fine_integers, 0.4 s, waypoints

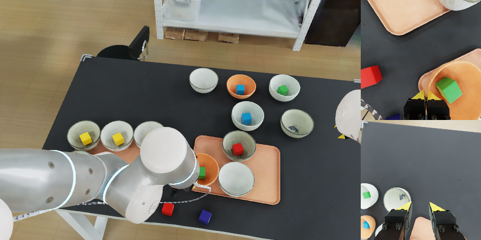R 648 -433 177, 25 6 -97, -93 -25 -26, 25. L 470 -4 62, 27 -13 -95, 87 -40 30, 5. Camera 89 -15 940, 57 7 -82, 13 -99 0
64847,-43280,17739,-23264,17797,-2360,2517,47029,-397,6228,24208,15493,2373,507

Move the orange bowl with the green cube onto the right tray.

64863,-43280,17762,-23268,17789,-2377,2474,46699,-235,4701,24321,15442,2316,2494
